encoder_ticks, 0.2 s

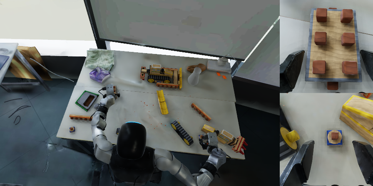R joints 38 -61 -43 10 40 23 58, 161 -420 58, 71 13 -70, 17 -98 0, 54. L joints -65 36 -39 48 -76 37 24, 463 204 17, 69 10 -72, 16 -99 2, 82. Camera -153 -39 1107, 51 3 -86, 7 -100 0
2481,1354,1564,2165,2508,2305,2702,54,1312,2458,1602,2600,1179,2463,2317,82

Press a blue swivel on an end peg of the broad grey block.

2483,1353,1566,2172,2504,2303,2705,53,1304,2449,1591,2616,1192,2460,2308,78
